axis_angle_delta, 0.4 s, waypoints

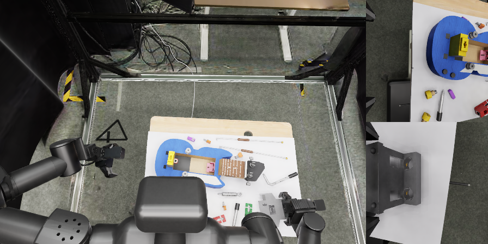R 127 -520 41, -1 1 -100, -99 -11 1, 106. L 300 260 191, 0 -42 -91, -100 0 0, 107. Camera 59 -16 1364, 36 -1 -93, 3 -100 2

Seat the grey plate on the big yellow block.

right position: 0.1 0.0 -0.8; rotation: 0.30 -0.88 0.36 0.7; gripper: 6.6
left position: 0.0 0.0 0.0; rotation: -0.11 -0.95 0.28 0.1
